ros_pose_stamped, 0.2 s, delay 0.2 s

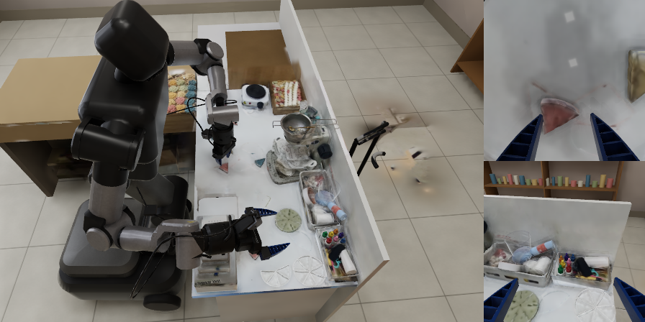R 437 -318 257, 93 26 -27, 27 -96 -1, 102. L 256 128 40, -1 0 -100, 58 82 0, 50. Camera 312 -739 1142, 2 62 -79, 100 -2 0
right_pose: {position: {x: 0.4368, y: -0.3176, z: 0.2567}, orientation: {x: -0.788, y: -0.107, z: -0.600, w: 0.086}}
right_gripper: {position: 0.1022}
left_pose: {position: {x: 0.2555, y: 0.1284, z: 0.0399}, orientation: {x: -0.303, y: -0.953, z: 0.001, w: 0.003}}
left_gripper: {position: 0.0502}

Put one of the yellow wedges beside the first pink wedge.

left_pose: {position: {x: 0.2681, y: 0.2246, z: 0.0550}, orientation: {x: -0.239, y: -0.971, z: -0.002, w: 0.001}}
left_gripper: {position: 0.0621}
